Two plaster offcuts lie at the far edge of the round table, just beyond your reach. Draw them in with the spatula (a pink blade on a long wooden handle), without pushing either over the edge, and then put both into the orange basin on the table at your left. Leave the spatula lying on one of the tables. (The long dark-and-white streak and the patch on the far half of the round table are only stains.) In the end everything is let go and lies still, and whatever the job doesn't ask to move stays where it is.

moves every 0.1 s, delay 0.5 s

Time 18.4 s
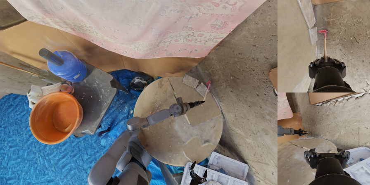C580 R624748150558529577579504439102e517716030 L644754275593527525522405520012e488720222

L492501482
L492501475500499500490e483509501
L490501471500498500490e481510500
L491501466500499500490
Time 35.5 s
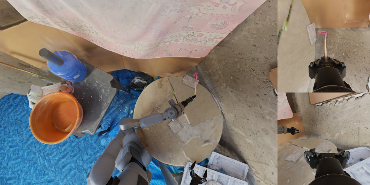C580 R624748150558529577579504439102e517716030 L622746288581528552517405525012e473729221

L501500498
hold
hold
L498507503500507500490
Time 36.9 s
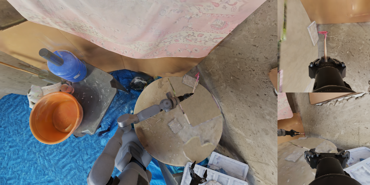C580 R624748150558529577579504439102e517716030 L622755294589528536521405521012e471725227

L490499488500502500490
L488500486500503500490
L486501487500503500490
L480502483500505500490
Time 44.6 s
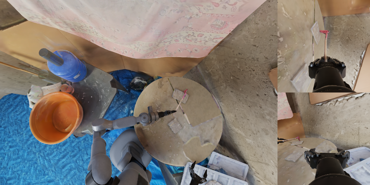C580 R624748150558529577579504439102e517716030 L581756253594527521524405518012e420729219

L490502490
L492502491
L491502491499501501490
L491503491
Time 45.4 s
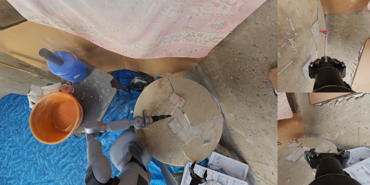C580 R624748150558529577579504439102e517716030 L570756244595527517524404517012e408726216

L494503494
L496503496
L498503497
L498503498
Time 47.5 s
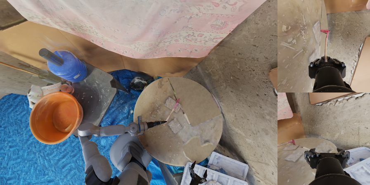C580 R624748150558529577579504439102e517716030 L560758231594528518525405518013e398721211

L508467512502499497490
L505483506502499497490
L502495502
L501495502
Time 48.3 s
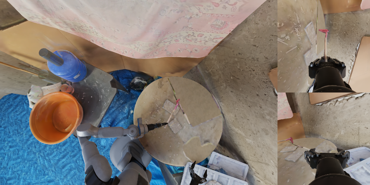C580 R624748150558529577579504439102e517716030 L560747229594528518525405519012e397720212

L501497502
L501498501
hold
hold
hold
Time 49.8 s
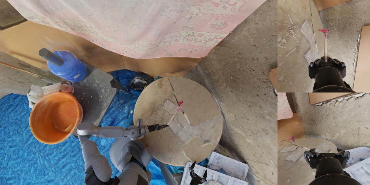C580 R624748150558529577579504439102e517716030 L562748224594530513531405498012e398719215

L502510479514510506490
L502510478514511506490
L503508477515511505490
L503509479515510505490e512508501
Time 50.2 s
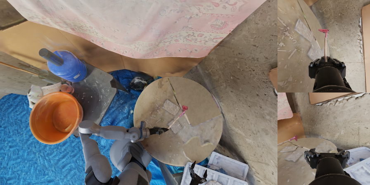C580 R624748150558529577579504439102e517716030 L563752215593536506536411472012e401718218

L502509477514511506490e513509501
L502509478514511506490
L503508479515511505490
L502509478514510505490
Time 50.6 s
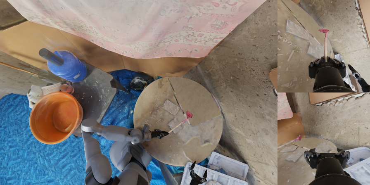C580 R624748150558529577579504439102e517716030 L564755207590543501537423448012e405719221

L502509478515510506490
L502509477515511506490
L503508478514511505490
L502509479514511505490
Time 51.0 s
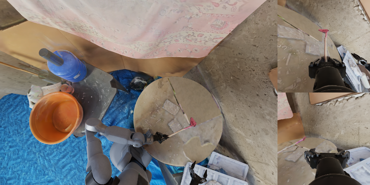C580 R624748150558529577579504439102e517716030 L565759199587550497533440427012e411722223

L502509479515511505490
L502510480515510506490e533496515
L502511480515510506490e537492519
L502513485516511506490
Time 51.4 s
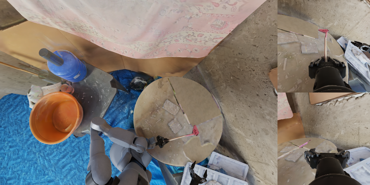C580 R624748150558529577579504439102e517716030 L567762190582558497524460412012e419724225

L500516487515511506490
L501523489509506503490
L501527490503502501490e516493508
L497525493e514488512
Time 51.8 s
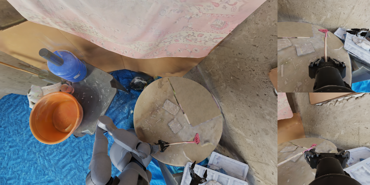C580 R624748150558529577579504439102e517716030 L568766182576564498513482403012e431725228

L499519501
L499519501
L498518500e508493506
L497515499e510491508
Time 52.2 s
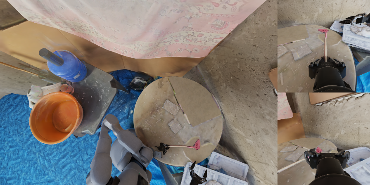C580 R624748150558529577579504439102e517716030 L569772176573568500502498400012e441725231

L499510502
L499510501
L499509500
L498510500e508494505
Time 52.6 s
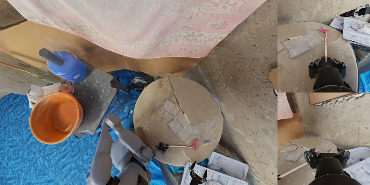C580 R624748150558529577579504439102e517716030 L569779175573569500501498400012e444722234

L498511499e509493505
L499508501
L499506501
L499503501
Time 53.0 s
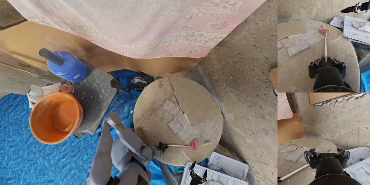C580 R624748150558529577579504439102e517716030 L569783176573569500501499400012e446720236

L498503500
L498503500
L498503500
L498503501
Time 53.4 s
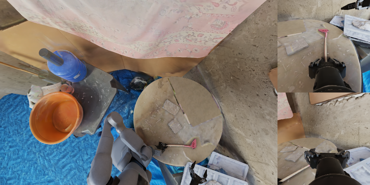C580 R624748150558529577579504439102e517716030 L569785175573569500501498400012e448718237

L499502501
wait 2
L499501500500500501539
L499501500500500501539
L501499500500500500532
L501499501500500499513
hold
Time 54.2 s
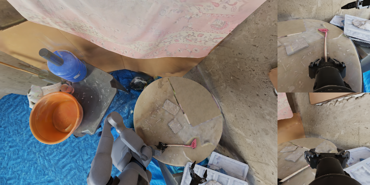C580 R624748150558529577579504439102e517716030 L569786175573569500501499400012e448719237

hold
hold
hold
L500488500
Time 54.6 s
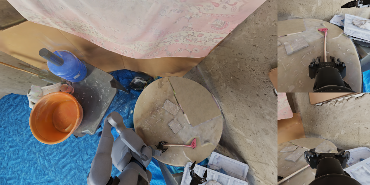C580 R624748150558529577579504439102e517716030 L568786175572570500501499400047e448719237

L500476501
L502463504
L502459503
L502473502e507488508
L503488500e507492505
hold
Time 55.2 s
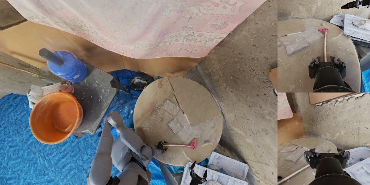C580 R624748150558529577579504439102e517716030 L568784175572570500501498400050e448718238

hold
hold
hold
L505500510501507502540
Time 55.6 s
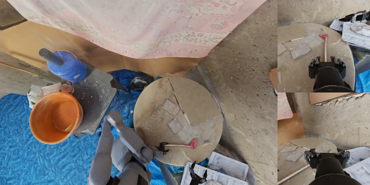C580 R624748150558529577579504439102e517716030 L568773176572569500501498400050e449714240

L510500520502514503540
L515500535504516503540
L514501533504517504523e511447524
L514502534504517504511e517445522
L514502535504518504500
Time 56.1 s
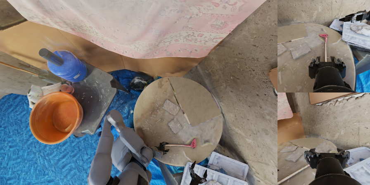C580 R624748150558529577579504439102e517716030 L568773176572569500501498400050e449713241

L514504534503518504500
L514503535503517504500
L515503535504517504500e530462503
L515502535504517504500e534463500
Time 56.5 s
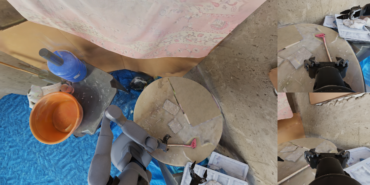C580 R624748150558529577579504439102e517716030 L572773183567573484477500403098e451698249

L515503536504517504500
L514505536503517505500
L514508533503513504500
L514508532503508502500
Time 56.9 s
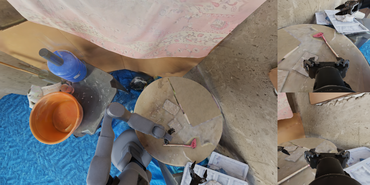C580 R624748150558529577579504439102e517716030 L577773194556577469450501413101e457682253

L509509524502505501500
L507509518
L504510512
L502510508
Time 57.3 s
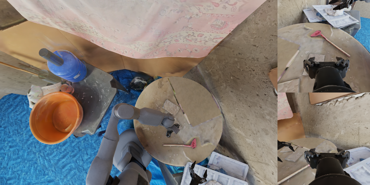C580 R624748150558529577579504439102e517716030 L582774205539581457426499432101e473670252

L502508506
L502507506
L501507506
L501507505e501510499
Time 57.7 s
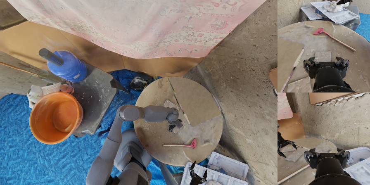C580 R624748150558529577579504439102e517716030 L586777214535583456422500437101e480670250

L501507505e500510499
L501503502
L501500502
hold
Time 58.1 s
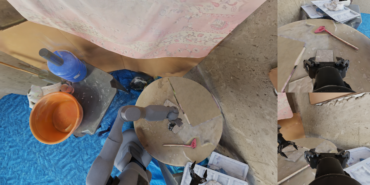C580 R624748150558529577579504439102e517716030 L587780216535583456422500437101e481672249

hold
hold
L501503499
L500506499
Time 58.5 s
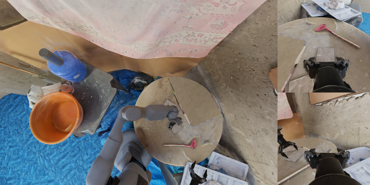C580 R624748150558529577579504439102e517716030 L588782218535583457422500437101e482675248

L499507499500501500500
L500507500500502500500
L499509500
L498509500
L498508500500501501500
L500508500
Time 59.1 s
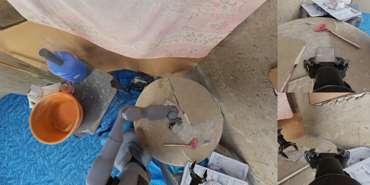C580 R624748150558529577579504439102e517716030 L588783217535583456422500438101e482675248

L499508500
L498509501500501500500
L499509500500502500500
L498508500e501510498
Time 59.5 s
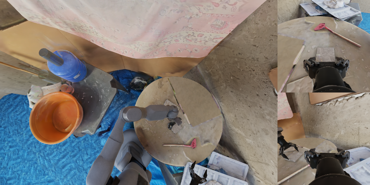C580 R624748150558529577579504439102e517716030 L588785217534583455421500439101e483677247

L498508500e500511498
L500507500500501500500
L500500500500500500500
L500500500500500500500
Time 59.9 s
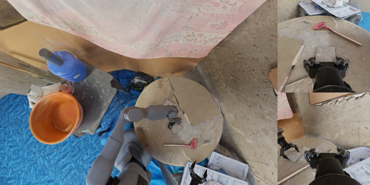C580 R624748150558529577579504439102e517716030 L588787217534583455420500440101e484679247

L499500500
hold
hold
hold
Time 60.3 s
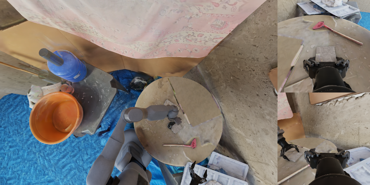C580 R624748150558529577579504439102e517716030 L588789217533582454419500442102e485681246

L499500500500500500460
L500499500500500500460
L499487501500497500460
L499474502500493500460
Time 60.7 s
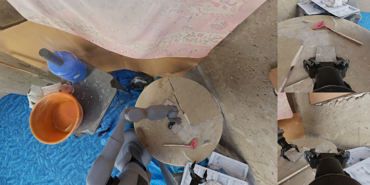C580 R624748150558529577579504439102e517716030 L588789217533582454419500442102e485681246

L495461505500487499460
L491457504500483499490
L479463506499483499490
L474466507499483499490e447493513
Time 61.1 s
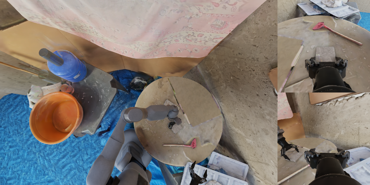C580 R624748150558529577579504439102e517716030 L588788217533582454419500441093e483680247

L470469512499482499490e445493509
L470469511499482499490
L468470513499483499490
L470469514500483498490
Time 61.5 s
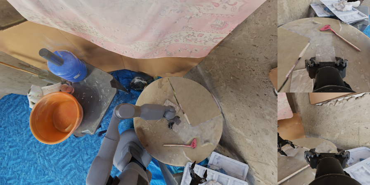C580 R624748150558529577579504439102e517716030 L584776222542583463434500425093e470674252

L470469515500482499490e455485497
L470469513499482499490e460478495
L469470516500482499490
L467473516501482500490
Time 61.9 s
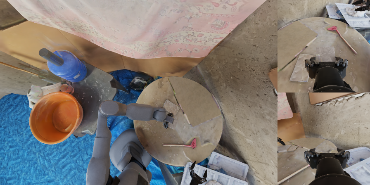C580 R624748150558529577579504439102e517716030 L571765229550583476458499409093e448670255

L468472516501482500490e465474489
L468472517500482499490
L468473518500482499490
L468473517500482500490e468486484
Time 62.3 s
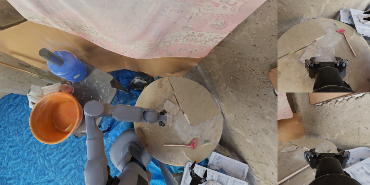C580 R624748150558529577579504439102e517716030 L560755237555583489482499402093e432666254

L469471517501482500490
L469471519501481499490
L468473518501481499490
L469472519501481499490
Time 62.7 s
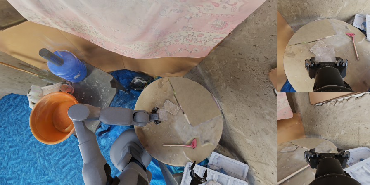C580 R624748150558529577579504439102e517716030 L544744246555583507514499401093e415657249

L473472518501483499490
L476474518501484499490
L487484510501491499490
L498492503
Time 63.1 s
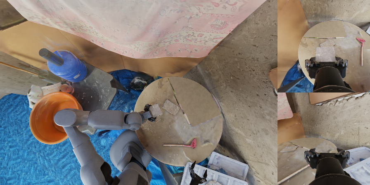C580 R624748150558529577579504439102e517716030 L530734254550583522541499409093e402655242

L501497499
L501497500
L501497501
L501497501
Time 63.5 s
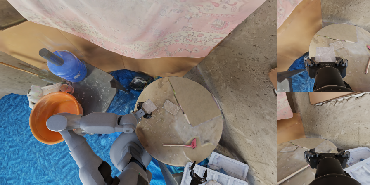C580 R624748150558529577579504439102e517716030 L518725262544583534562500421093e395657237

L501498500
hold
hold
hold
L489494507500492500490
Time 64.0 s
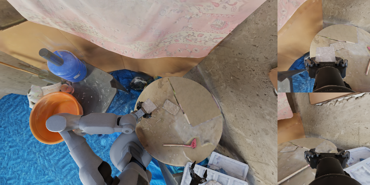C580 R624748150558529577579504439102e517716030 L518724262544583534562500422093e394657237

L478488514500485500490
L473487518500485499490
L472490518500488499490
L469497515500488500490
L467501512500488500490
L468504509500489500490
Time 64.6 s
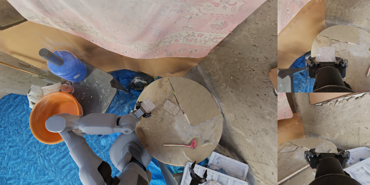C580 R624748150558529577579504439102e517716030 L515722264541583538568500427093e393657236

L467505508500489500490
L466506505500490500490
L466506504500490500490
L467506504500490500490
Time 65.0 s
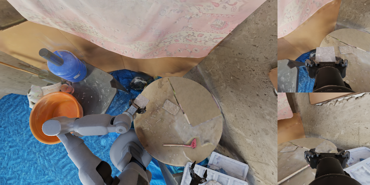C580 R624748150558529577579504439102e517716030 L502719271533583545581499441093e387662230

L466506504500490500490
L466507504500490500490e484506475
L465508504500491500490e484501474
L465508504500491500490
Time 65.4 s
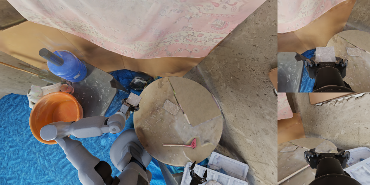C580 R624748150558529577579504439102e517716030 L488722274526583550589499455093e380669222

L465508503499490500490
L465507502499490501490
L464507503500490501490e488490474
L465507503500490500490e487484473
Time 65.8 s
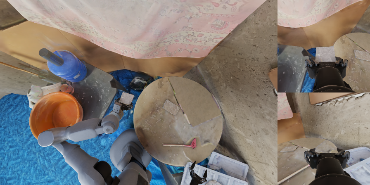C580 R624748150558529577579504439102e517716030 L474724276518583553595499469093e373674213

L464507501500490501490
L463507500500490501490
L465507499499491500490e491485474
L464507498499491500490e492478473
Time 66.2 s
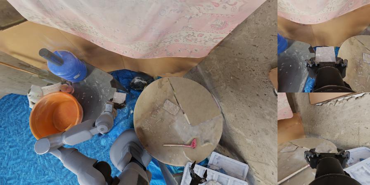C580 R624748150558529577579504439102e517716030 L459726277511583555598499483093e368676202

L462506499500490501490
L463506498500490501490
L465506496500494500490e495482469
L463507495e496476462
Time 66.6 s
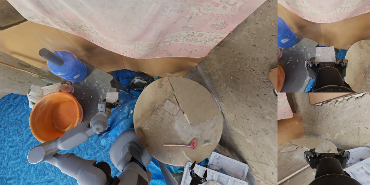C580 R624748150558529577579504439102e517716030 L445729278503583556600499497093e364672191

L461506495
L463505494499498501490
L463506492e502477468
L464506492499498500490e504468469
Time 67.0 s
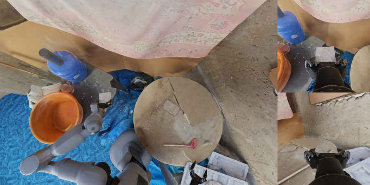C580 R624748150558529577579504439102e517716030 L430731277496583556600499510093e362667180

L461505490
L462504489500498501490
L463506488e510469475
L465505489499498500490e512460480
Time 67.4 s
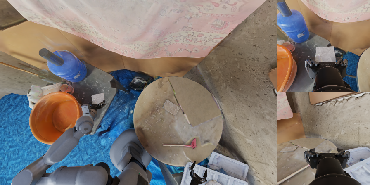C580 R624748150558529577579504439102e517716030 L418732275495583556599499511093e361662166

L461505487498497501490
L462504488
L463505487e513469486
L463504488500498500490e515460492
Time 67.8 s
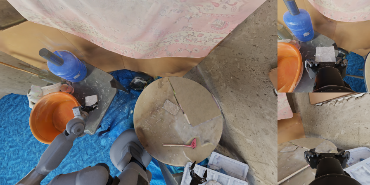C580 R624748150558529577579504439102e517716030 L402734271494582556599499513093e363653151

L460505486499497502490
L461505486499497501490
L463505488e512473500
L464504489e513467506
